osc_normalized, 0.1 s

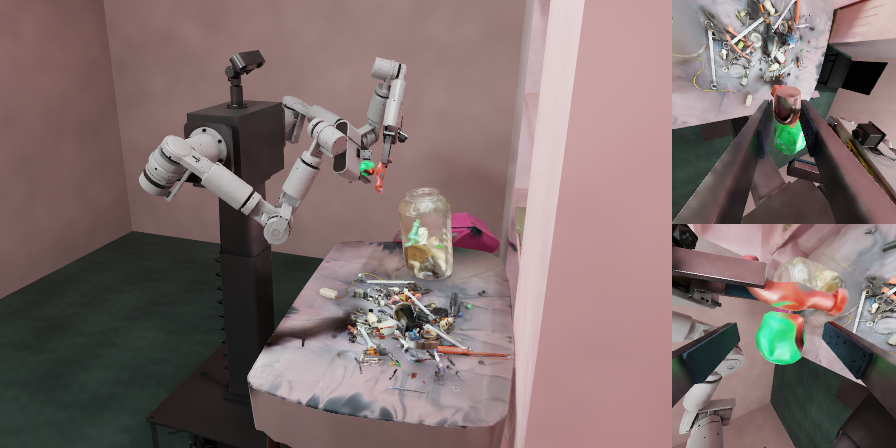R 415 68 446, 20 83 -52, 15 -55 -82, 85. L 461 109 458, 0 -57 -82, 20 -81 56, 25. Camera 950 -1676 919, -32 88 -34, 94 34 0

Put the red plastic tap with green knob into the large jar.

[0.000, 0.000, 0.000, 0.000, 0.000, 0.000, -0.83, 0.078, 0.156, -0.046, 0.072, -0.073, -0.019, 0.55]
